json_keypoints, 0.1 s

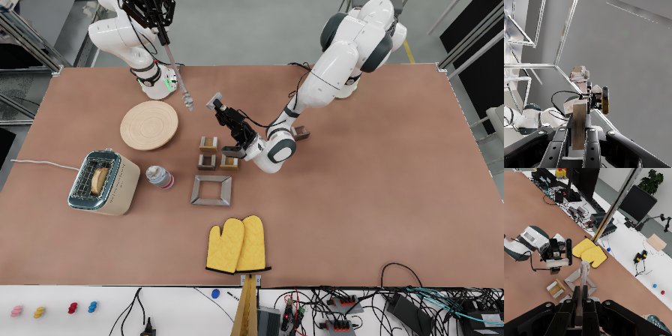R 331 -207 565, 67 27 -69, 63 -69 35, 8. L 410 -94 407, -34 -58 74, 38 64 67, 17. Camera 828 28 931, -35 -1 -94, 0 100 -1
{"right": {"points": [249.7, -239.6, 647.7, 321.8, -197.6, 560.3, 339.4, -217.0, 570.0]}, "left": {"points": [451.3, -24.5, 317.9, 417.1, -82.3, 419.1, 403.1, -105.9, 394.1]}}

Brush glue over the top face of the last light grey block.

{"right": {"points": [229.5, -227.8, 638.0, 309.1, -189.0, 556.4, 320.9, -203.5, 563.5]}, "left": {"points": [451.4, -24.4, 317.9, 414.0, -87.7, 413.4, 406.4, -100.4, 399.8]}}
